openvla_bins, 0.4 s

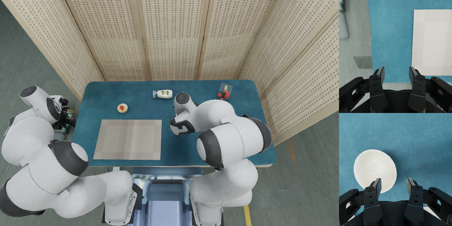R 85 29 1177, 6 31 95, -26 92 -29, 45. L -581 71 1018, 1 49 87, 100 0 -2, 45. Camera 1166, -1 -50 -87

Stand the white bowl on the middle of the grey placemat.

127 131 136 128 128 128 135 125 124 119 128 128 128 133
